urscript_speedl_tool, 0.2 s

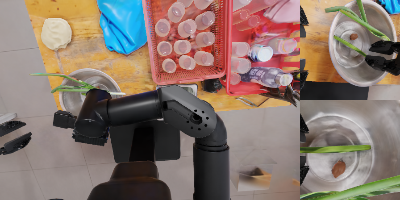R -221 653 -238, -17 98 4, 28 1 96, 21. L -476 515 -290, 59 79 17, 26 1 -96, 32. Camera 738, -1 95 -31, 100 1 0

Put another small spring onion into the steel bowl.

speedl(in_tool([-0.015, 0.015, -0.222, 0.00, 0.00, 0.00]), a=5) # right
rq_move(187) # right
speedl(in_tool([0.000, 0.000, 0.000, 0.00, 0.00, 0.00]), a=5) # left
rq_move(152) # left
